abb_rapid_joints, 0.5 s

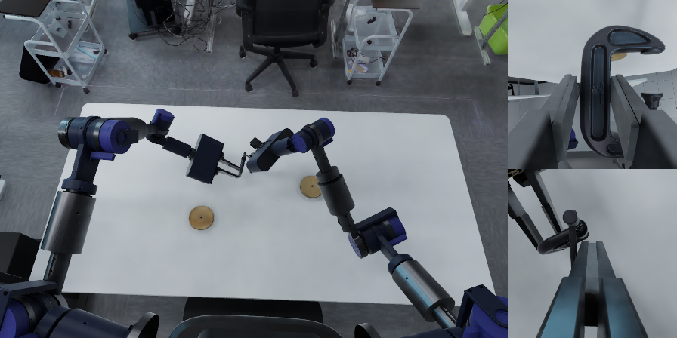R joints 147 -95 -103 -70 22 96 -17, 571 29 197, 30 41 -86, 81 -59 1, 0. L joints -14 82 -104 67 -63 57 -38, 548 88 111, -13 -87 -48, 97 -21 11, 23. Camera 17 15 1236, 44 1 -90, 5 -100 1
T_ROB_R: MoveAbsJ [146.6,-94.7,-102.8,-70.3,22.1,95.8,-16.6], vmax, fine, tool0;
T_ROB_R: g_MoveTo 0.0;
T_ROB_L: MoveAbsJ [-13.6,81.5,-103.7,66.5,-63.0,56.7,-38.4], vmax, fine, tool0;
T_ROB_L: g_MoveTo 22.7;

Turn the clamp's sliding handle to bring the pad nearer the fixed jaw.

T_ROB_R: MoveAbsJ [145.7,-96.5,-104.1,-72.0,20.8,96.6,-14.4], vmax, fine, tool0;
T_ROB_L: MoveAbsJ [-13.6,81.5,-103.6,66.3,-63.0,56.7,-38.5], vmax, fine, tool0;
T_ROB_L: g_MoveTo 0.0;
